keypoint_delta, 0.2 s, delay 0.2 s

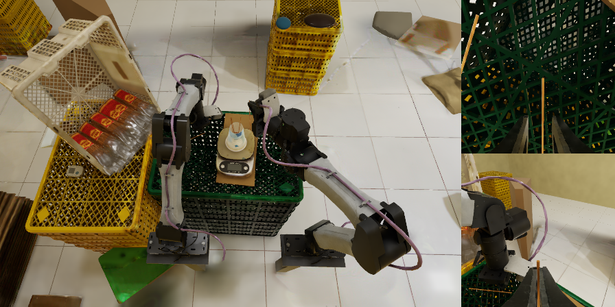R 58 642 501, -56 12 82, 82 0 57, 1. L -136 907 595, 0 100 1, 47 1 -88, 18. Camera 958, -1 89 46, 100 1 0

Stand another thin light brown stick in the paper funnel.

R450517531509500507502500501 L504527499502499496498499504
